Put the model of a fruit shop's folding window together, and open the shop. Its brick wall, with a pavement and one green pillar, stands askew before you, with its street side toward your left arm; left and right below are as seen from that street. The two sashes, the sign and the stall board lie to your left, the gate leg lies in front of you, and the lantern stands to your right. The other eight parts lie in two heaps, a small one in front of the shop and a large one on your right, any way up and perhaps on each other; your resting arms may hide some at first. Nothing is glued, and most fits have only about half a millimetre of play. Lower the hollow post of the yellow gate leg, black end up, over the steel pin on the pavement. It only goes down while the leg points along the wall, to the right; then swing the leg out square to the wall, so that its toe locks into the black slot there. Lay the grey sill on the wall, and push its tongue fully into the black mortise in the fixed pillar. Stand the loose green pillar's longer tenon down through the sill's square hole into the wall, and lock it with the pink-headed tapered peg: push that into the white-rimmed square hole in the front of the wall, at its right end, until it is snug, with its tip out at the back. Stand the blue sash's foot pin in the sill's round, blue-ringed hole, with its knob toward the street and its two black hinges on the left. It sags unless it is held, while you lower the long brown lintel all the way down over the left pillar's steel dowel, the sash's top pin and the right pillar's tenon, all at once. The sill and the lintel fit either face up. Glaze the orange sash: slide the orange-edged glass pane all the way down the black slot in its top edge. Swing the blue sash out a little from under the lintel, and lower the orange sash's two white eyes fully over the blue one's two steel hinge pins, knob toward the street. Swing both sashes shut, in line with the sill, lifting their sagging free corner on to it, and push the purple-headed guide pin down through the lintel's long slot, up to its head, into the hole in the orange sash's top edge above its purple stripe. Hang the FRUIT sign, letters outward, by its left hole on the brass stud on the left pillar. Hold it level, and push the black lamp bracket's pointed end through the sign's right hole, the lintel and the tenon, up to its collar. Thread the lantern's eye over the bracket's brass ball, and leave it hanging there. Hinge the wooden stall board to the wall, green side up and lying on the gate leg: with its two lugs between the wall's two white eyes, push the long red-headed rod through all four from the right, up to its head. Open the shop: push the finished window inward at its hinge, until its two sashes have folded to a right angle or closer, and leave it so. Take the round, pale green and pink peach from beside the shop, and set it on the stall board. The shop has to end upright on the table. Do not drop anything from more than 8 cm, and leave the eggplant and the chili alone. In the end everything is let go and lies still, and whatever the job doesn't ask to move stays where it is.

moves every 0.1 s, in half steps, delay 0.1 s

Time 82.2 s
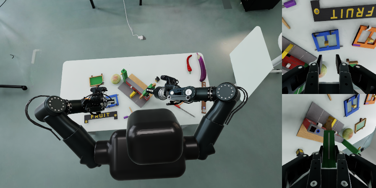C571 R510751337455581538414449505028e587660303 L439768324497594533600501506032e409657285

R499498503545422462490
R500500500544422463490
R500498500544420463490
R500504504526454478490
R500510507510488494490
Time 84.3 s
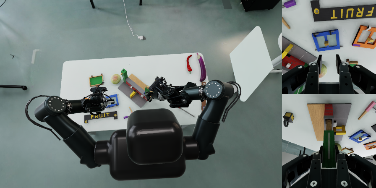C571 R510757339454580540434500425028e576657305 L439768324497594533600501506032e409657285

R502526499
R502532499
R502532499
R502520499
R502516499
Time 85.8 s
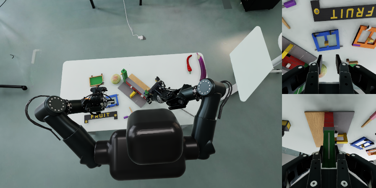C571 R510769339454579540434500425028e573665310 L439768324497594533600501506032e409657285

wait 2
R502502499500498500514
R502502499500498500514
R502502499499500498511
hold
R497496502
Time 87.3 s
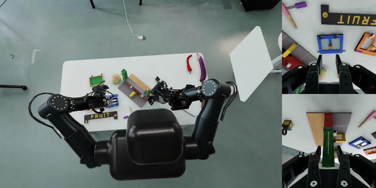C571 R513764336454580539435500424040e577661307 L444768324498596526599498516032e413657288

R555468487498510501500 L557514488484476496500e575490538
R542476492500508500500 L545506497490488499500
R546492499500512500510 L543512491495492499500
R564504500499516498510 L554520481492486498500e559504526
R567506500497516499507 L558522476492486498500e570502525
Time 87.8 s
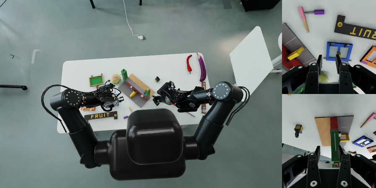C571 R524759334458580542429500429045e586656301 L456771321498599516595496532032e424657295

R565510501497518499500 L551520480496492500500
R568516502497520499500 L553524476496492500500
R573520502497520499500e550518478 L556526470496492500500
R549514502497512499500e537516483 L538518478e552506509
R550516499497514499500 L535518477498498501500e552504507
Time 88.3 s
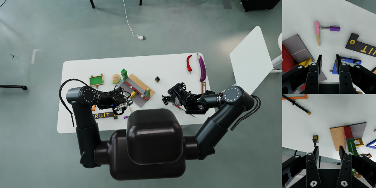C571 R540762335465581547419499441050e596658296 L469777315498599512591497541032e438661300

R562518503500518500500 L538522478501496502500
R573522502497520499500 L549526469
R551516501497514499500 L533518477498498501500
R550514503497514499500 L527518482
R562518503497516499500 L528522481501498502500
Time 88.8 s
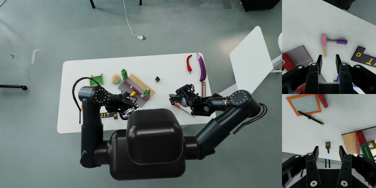C571 R554766336472582549412499452050e603660292 L478781310497599511590498544032e448664302

R574522504497520499500 L533524477
R551516501499514498500 L522518483
R551514501499514498500 L515518489500498500500
R563518501497516499500 L514520492
R574522504497520499500 L515524489
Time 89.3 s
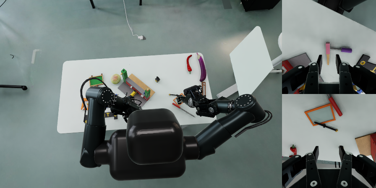C571 R569770336479583551406499465050e608662288 L483786306496599512589498545032e453670303

R549514502499514498500e523514480 L509516492
R551514501497514499500e520514479 L504516495
R563518501498518501500 L502520499
R575522503497520499500 L502524499
R550516499497514499500 L502518499
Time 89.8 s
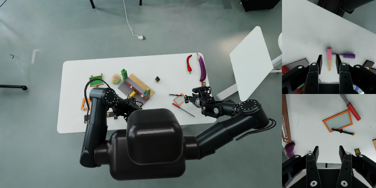C571 R584775337487584552402499478050e612665283 L485791305496599512589498545032e455674304

R551514501499514498500 L500508500e491516505
R563518501497518499500 Le489510504
R576522500496520498500
R550516499499512498500
R549516497497512499500
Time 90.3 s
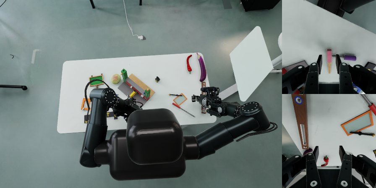C571 R598779338495585552400499492050e614667281 L485793305496599512589498545032e455677305

R556518500497516499500
R558516501499516498500
R538512499497510499500
R534510499497508499500
R528508500499508498500
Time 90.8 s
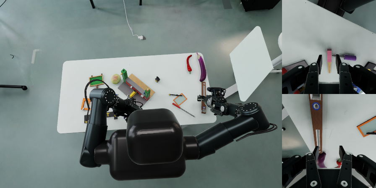C571 R610782338501586551400500503050e615669281 L485793305496599512589498545032e455677305

R525508499499508498500
R519506501
R516506500500504500500
R515506498
R515506498500504500500
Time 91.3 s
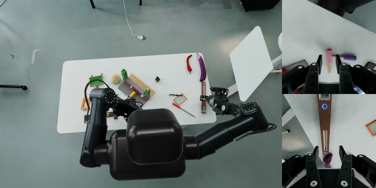C571 R615783338504586550400500508050e615670281 L485793305496599512589498545032e455677305

R516506500
R512504500497504499500
R506502499
Re505504493
Re505504493
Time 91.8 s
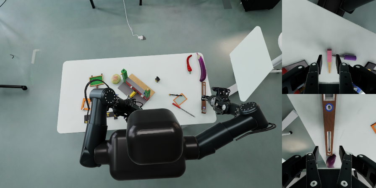C571 R618784339506587549401500511050e615671282 L485793305496599512589498545032e455677305

hold
hold
hold
hold
L500512500
L500522500
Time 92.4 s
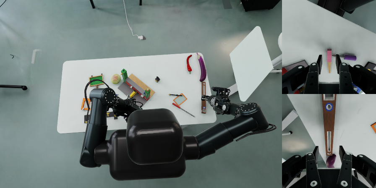C571 R618784338506587549401500511050e616671281 L485793305496599512589498545032e455677305

L501526497
L501522497
L501518497
L501510497
L501510497
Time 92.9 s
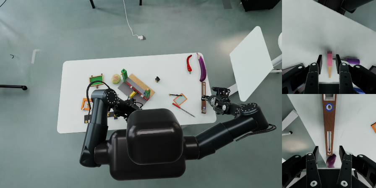C571 R618784338506587549401500511050e616672281 L485798306496599512589498545032e455682305

L500514500e492520502
L501516497
L501512497
L499506498500498500467
L501502497500500500467
